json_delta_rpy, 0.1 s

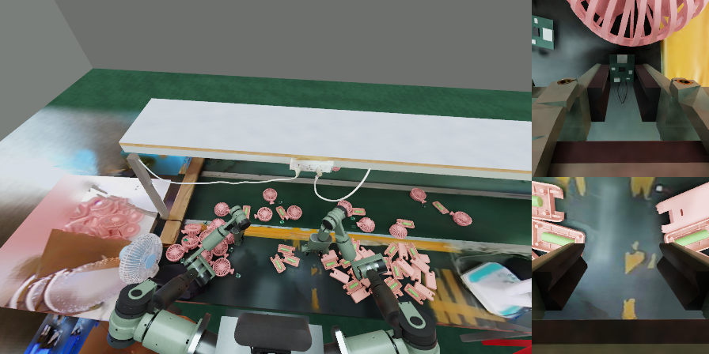R 400 -214 107, 0 1 -100, 0 -100 -1, 60. L 483 186 14, 1 0 -100, 98 -18 1, 19. Camera -57 21 1251, 64 3 -77, 8 -100 2

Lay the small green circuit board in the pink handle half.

{"right": {"grip": 0.81}, "left": {"position": {"x": -0.5, "y": 0.2, "z": 6.8}, "grip": 0.16}}
